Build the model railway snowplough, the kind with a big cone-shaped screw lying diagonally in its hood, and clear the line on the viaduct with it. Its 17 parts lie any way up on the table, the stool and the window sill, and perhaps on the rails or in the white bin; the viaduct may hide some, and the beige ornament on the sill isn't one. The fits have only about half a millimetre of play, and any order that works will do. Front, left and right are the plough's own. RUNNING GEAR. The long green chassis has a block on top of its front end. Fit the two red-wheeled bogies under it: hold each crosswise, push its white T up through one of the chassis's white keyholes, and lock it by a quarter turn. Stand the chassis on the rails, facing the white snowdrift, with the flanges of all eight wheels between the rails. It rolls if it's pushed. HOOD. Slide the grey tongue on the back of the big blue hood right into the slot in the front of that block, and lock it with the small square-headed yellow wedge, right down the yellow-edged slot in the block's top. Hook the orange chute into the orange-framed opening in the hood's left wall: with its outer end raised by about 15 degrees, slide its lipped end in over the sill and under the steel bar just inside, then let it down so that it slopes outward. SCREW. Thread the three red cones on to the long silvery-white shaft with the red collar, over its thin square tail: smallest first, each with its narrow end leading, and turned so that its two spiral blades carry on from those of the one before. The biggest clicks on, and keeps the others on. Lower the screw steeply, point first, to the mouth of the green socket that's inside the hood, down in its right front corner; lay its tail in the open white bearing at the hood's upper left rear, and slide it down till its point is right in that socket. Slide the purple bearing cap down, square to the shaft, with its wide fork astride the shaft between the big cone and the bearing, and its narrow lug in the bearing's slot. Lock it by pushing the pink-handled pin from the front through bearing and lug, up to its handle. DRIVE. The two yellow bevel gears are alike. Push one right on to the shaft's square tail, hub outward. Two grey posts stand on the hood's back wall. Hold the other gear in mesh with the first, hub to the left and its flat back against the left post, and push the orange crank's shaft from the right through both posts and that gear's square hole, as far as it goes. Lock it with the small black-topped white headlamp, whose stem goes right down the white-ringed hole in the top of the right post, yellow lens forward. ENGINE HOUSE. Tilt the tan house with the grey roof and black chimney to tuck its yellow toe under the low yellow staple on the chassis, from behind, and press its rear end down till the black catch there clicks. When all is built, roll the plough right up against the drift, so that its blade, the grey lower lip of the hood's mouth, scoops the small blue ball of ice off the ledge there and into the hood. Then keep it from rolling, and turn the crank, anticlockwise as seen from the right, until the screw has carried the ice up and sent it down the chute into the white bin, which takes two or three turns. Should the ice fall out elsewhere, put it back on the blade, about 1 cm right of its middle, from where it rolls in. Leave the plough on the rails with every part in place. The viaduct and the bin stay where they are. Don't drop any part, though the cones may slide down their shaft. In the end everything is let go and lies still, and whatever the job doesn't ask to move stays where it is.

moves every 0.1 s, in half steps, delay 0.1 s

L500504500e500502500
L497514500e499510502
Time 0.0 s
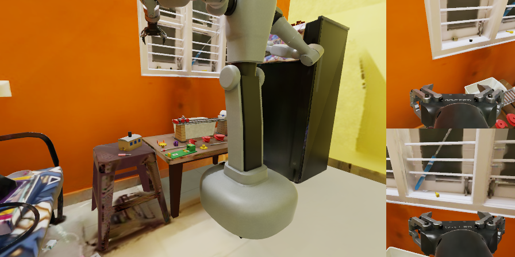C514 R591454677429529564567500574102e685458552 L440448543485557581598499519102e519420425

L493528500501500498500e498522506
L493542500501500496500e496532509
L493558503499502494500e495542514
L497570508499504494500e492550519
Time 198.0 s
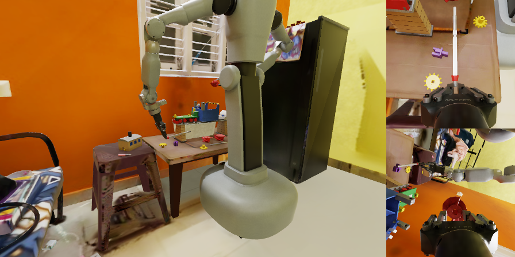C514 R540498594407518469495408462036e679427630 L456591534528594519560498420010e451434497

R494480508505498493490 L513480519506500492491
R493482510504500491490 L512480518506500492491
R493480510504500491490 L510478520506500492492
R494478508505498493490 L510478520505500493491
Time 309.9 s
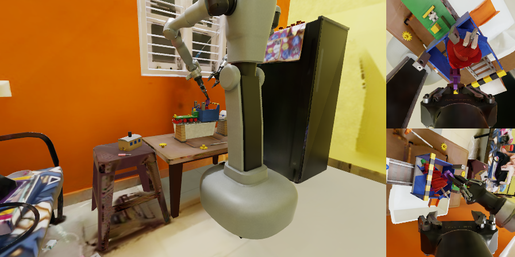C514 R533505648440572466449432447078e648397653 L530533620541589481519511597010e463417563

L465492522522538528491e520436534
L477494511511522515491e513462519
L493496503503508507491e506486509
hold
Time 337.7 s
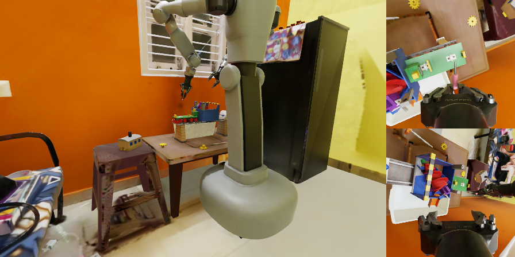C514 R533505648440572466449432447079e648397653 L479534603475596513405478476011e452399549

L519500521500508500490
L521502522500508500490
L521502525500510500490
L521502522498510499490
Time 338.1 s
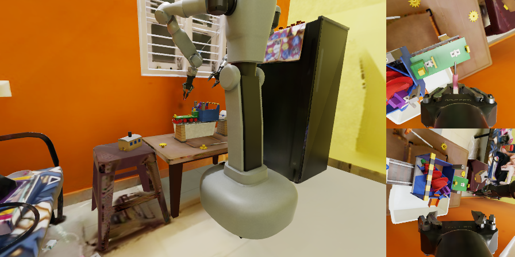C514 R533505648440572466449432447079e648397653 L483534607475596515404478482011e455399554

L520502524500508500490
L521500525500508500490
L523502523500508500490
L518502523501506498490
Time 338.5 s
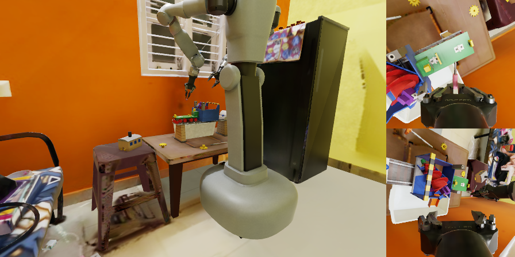C514 R533505648440572466449432447079e648397653 L487533612476596516403477488011e457399557

L519502521501508498490
L519502521500508500490
L523504523500510500490
L523504523500510500490
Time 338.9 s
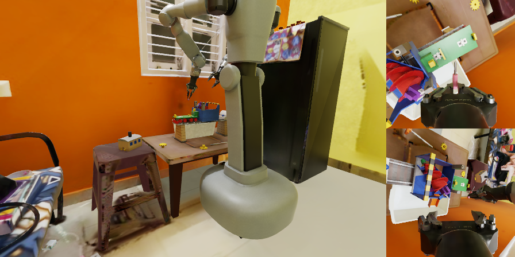C514 R533505648440572466449432447079e648397653 L491534616477596518403477494011e459400561

L521504522500508500490
L523502523500508500490
L521502525500508500490
L521504522501508498490
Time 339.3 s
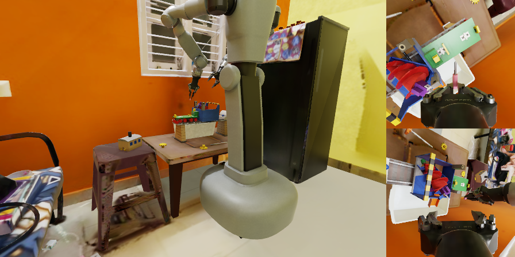C514 R533505648440572466449432447079e648397653 L495534620477596519403477500011e462400564

L519504521501508498490
L520504520500508500490
L523504523500510500490
L523506523501510498490
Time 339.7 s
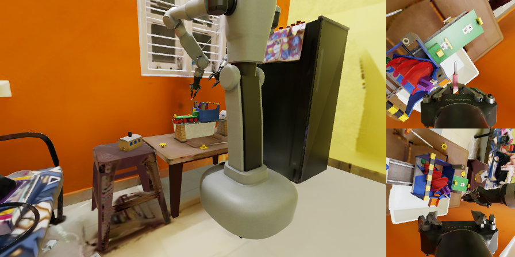C514 R533505648440572466449432447079e648397653 L498534625479595521403477506011e464401567

L520504524501508498490e505518506
L521504522500508500490e505520506
L521504522502508501490
L519504521502508501490
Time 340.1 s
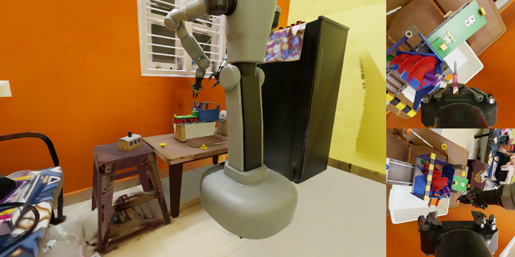C514 R533505648440572466449432447079e648397653 L502535629480595523403477512011e466403569

L520504520500508500490
L521504522500510500490
L523504523501510498490
L521506522501508498490e510514507
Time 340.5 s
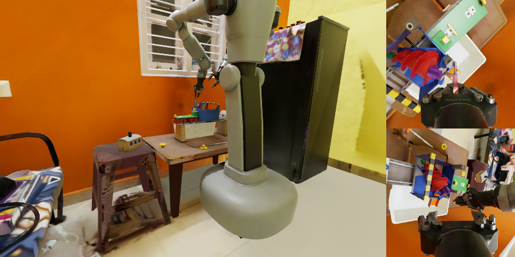C514 R533505648440572466449432447079e648397653 L506536634481595525405476519011e469404572

L519506521500508500490
L524506522500508500490
L524504525500510500490
L519504521501508498490
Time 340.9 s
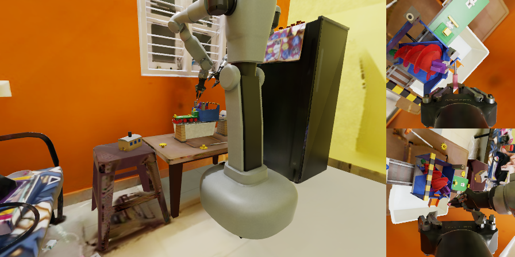C514 R533505648440572466449432447079e648397653 L510536638483595526406476525011e472406574

L518504520501508498490
L520506520500508500490
L522506521500510500490
L521508522500510500490
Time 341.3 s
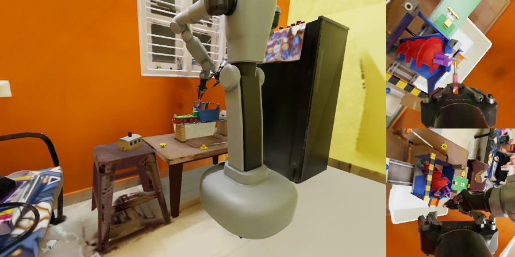C514 R533505648440572466449432447079e648397653 L514537642485595528408476531011e474406576

L518508520500508500490e511514508
L519506518500508500490e510516507
L517506517500506500490
L515504513
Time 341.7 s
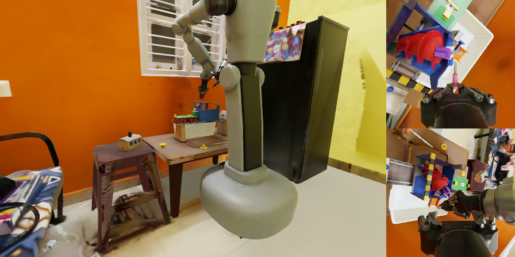C514 R533505648440572466449432447079e648397653 L517538646486595529410476536011e477408578

L511508508501504498490
L510514507501506498490
L511516505
L511514505500504500490
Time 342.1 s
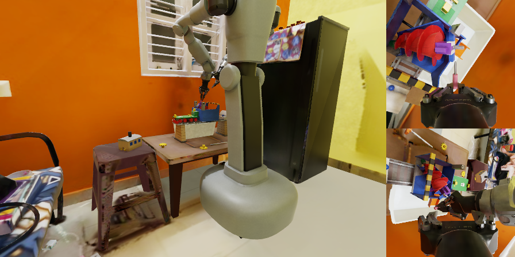C514 R533505648440572466449432447079e648397653 L519540648487594530411475539011e478409579

L507508505
L502504501
L503502500
L504502501
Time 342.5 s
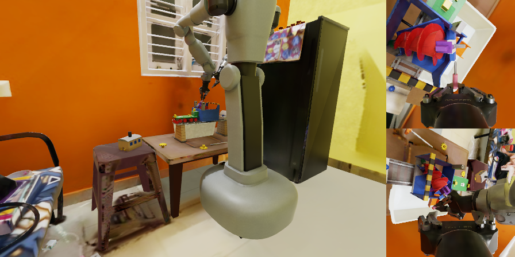C514 R533505648440572466449432447079e648397653 L520541649488594531412475540011e479410580

L503502500
L503502500
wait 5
R505510506498500503500 L502502501
R508518513494500508500 L503504502
R513526519493502507500 L503504502
R515526520494504508500e490508503 L503502502
R513524519494504508500e488504503 L502502501498502499490
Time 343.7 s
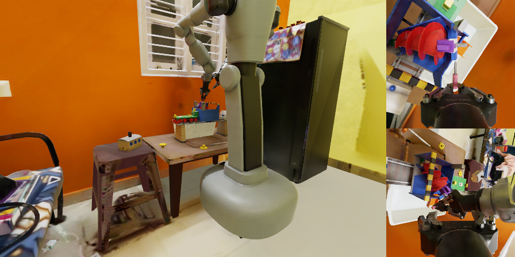C514 R534507650436567463453427450079e648400653 L521542649488594531412476540011e480411580

R516526516495502504500 L502502501
R510522517497502505500 L499502502
R507516510
R507516507498502503500 L498504499
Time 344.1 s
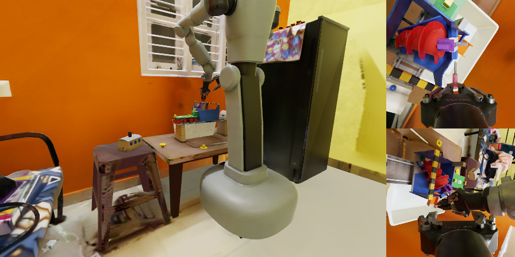C514 R537511653432563462456424453079e647402653 L521542650489595530412476541011e480411580

R505514506497500505500e482502504 L498508496
R509518509497500505500e478500507 L498510496e495516494
R507514510498500503500 L500508497e495516494
R506512512498502503500 L495506497
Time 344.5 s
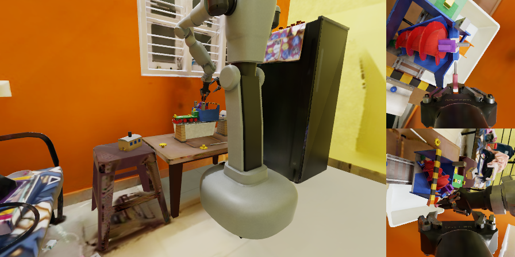C514 R538513654430559460459421455079e644403654 L522544649489595530412477542011e480413580

R507514507 L493504500
R505514506499500502500 L494504501
R504510505498500503500 L496506499
R504510505 L497506498
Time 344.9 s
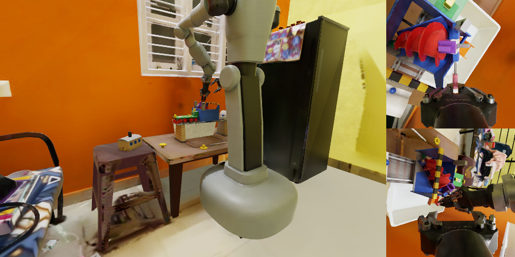C514 R539515656428557460460419457079e643405654 L521545649489595530412476542011e480414580

R505510506498502503500e482500504 L498506496
R504508505e479500505 L498504499
R508514506497500500500 L497504498
R501508508 L497504498
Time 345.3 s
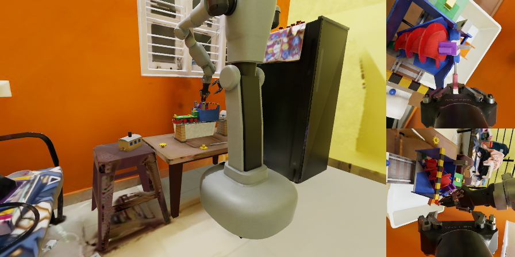C514 R539517657427554459462417459079e641405654 L521546649489595530412476542011e480415579

R504512505499500502500 L497506498
R505508503 L497506498
R504510505498500503500 L497506498
R502508504 L497504498
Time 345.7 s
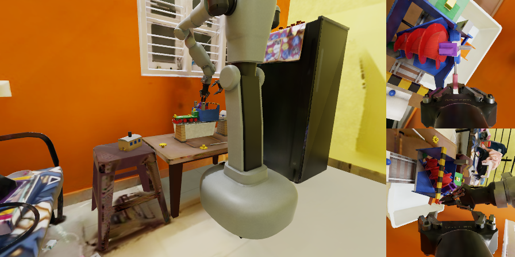C514 R540518658426553459463416460079e640407654 L521547648489595530412476542011e480415579

R502508504
hold
hold
hold
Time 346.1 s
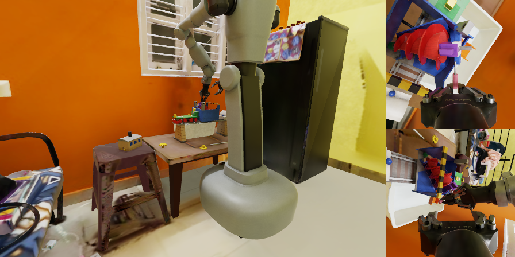C514 R541519658425552459464416460079e640408654 L521547648489595530412476541011e480415579

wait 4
L500500497
L498498496
L497498493499498502490
L496496492
L499498494
hold
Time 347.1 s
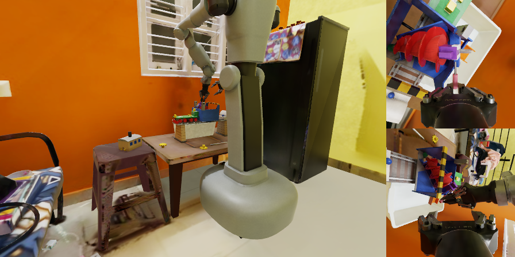C514 R540519658425552459464416460079e640409654 L520547647488595529412476541011e479415579

hold
hold
L500496497
L499496494
L499498494
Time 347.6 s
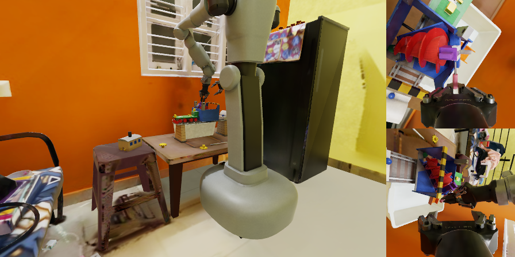C514 R540519658425552459464416460079e640409654 L520547646488595529412476541011e479415579

L498498496
L498498496
L496498495
L496500492
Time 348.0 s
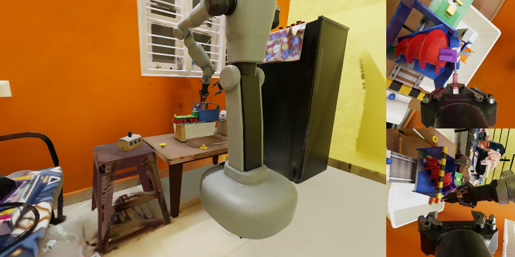C514 R540519658425552459464416460079e640409654 L519547645488595529412476541011e478415578

L496500492
L495500489
L495498489
L496500492
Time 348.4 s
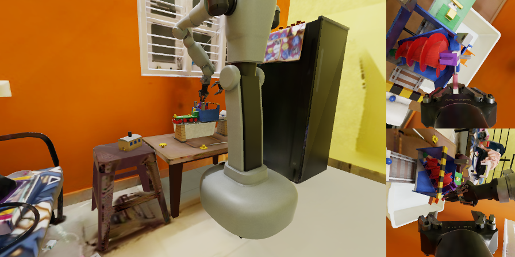C514 R540519658425552459464416460079e640409654 L518547643488595529412476541011e477415577

L497498493
L496498492
L496500492
L497500493
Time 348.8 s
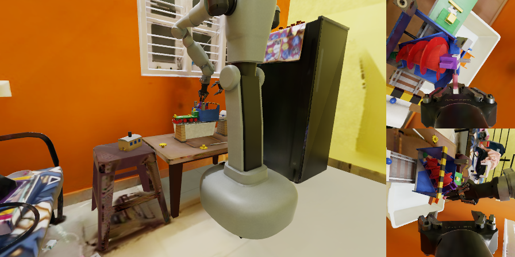C514 R540519658425552459464416460079e640409654 L517547642488595529412476541011e476414576

L497498493
L497498490
L497500490
L497500490
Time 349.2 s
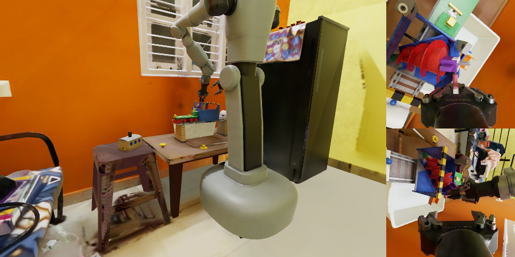C514 R540519658425552459464416460079e640409654 L517546640488595529412476540011e475414576

L499500494
L498500496
L499498494
L497498493
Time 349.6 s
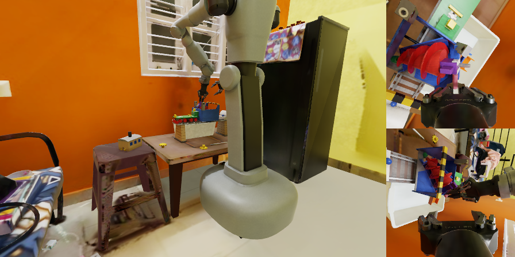C514 R540519658425552459464416460079e640409654 L516546639488595529412476541011e474414575

L497500493
L499500494
L497500493
L499500494
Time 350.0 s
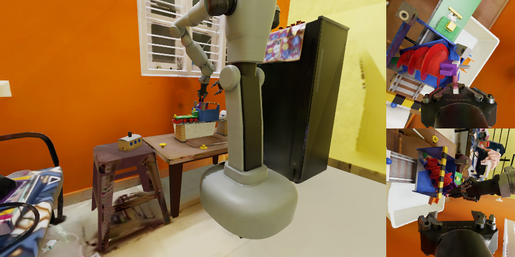C514 R540519658425552459464416460079e640409654 L516546638488595530412476540011e473414574

L498500496
hold
hold
hold
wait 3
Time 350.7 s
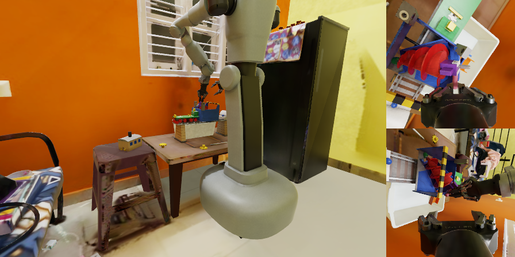C514 R540519658425552459464416460079e640409654 L516546638488595530412476541011e473413574

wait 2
L501502498500498500514
L501502498500498500513
L501502498500500500510
hold
